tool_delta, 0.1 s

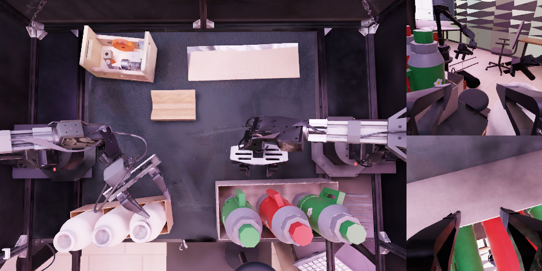R 162 741 -61, 16 84 -52, 98 -20 -2, 47. L -117 613 -133, 61 5 -79, -79 -7 -61, 57. Camera 857, 0 100 7, 100 0 0

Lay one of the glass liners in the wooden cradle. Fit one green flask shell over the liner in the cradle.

R488489491503494497499 L498507499495500501500
